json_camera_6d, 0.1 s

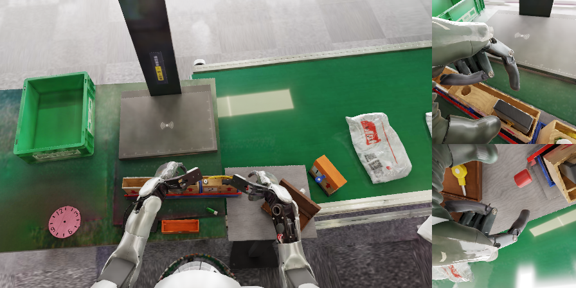R 136 175 1240, -41 49 77, 0 -85 53, 70, tips 23 101 125, 22 182 122, 2 108 56, -15 114 66, -36 110 60. L -119 132 1203, 50 38 78, 1 90 -44, 33, tips 21 -112 123, 23 -155 127, 2 -109 60, -15 -115 69, -37 -114 64. Camera 1300, -1 -43 -90
{"right": {"position": [0.136, 0.175, 1.240], "rotation": [-0.913, -0.216, -0.345, -0.001, -0.846, 0.533], "gripper": 0.070, "thumb": [0.023, 0.101, 0.125], "index": [0.022, 0.182, 0.122], "middle": [0.002, 0.108, 0.056], "ring": [-0.015, 0.114, 0.066], "little": [-0.036, 0.110, 0.060]}, "left": {"position": [-0.119, 0.132, 1.203], "rotation": [0.868, -0.223, -0.444, 0.008, 0.900, -0.436], "gripper": 0.033, "thumb": [0.021, -0.112, 0.123], "index": [0.023, -0.155, 0.127], "middle": [0.002, -0.109, 0.060], "ring": [-0.015, -0.115, 0.069], "little": [-0.037, -0.114, 0.064]}}

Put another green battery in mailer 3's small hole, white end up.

{"right": {"position": [0.136, 0.175, 1.240], "rotation": [-0.913, -0.215, -0.346, -0.002, -0.847, 0.532], "gripper": 0.073, "thumb": [0.023, 0.101, 0.125], "index": [0.022, 0.182, 0.122], "middle": [0.002, 0.108, 0.056], "ring": [-0.015, 0.114, 0.066], "little": [-0.036, 0.110, 0.060]}, "left": {"position": [-0.118, 0.124, 1.188], "rotation": [0.871, -0.214, -0.442, 0.000, 0.900, -0.436], "gripper": 0.037, "thumb": [0.021, -0.113, 0.123], "index": [0.023, -0.155, 0.126], "middle": [0.002, -0.109, 0.060], "ring": [-0.015, -0.115, 0.069], "little": [-0.037, -0.114, 0.064]}}
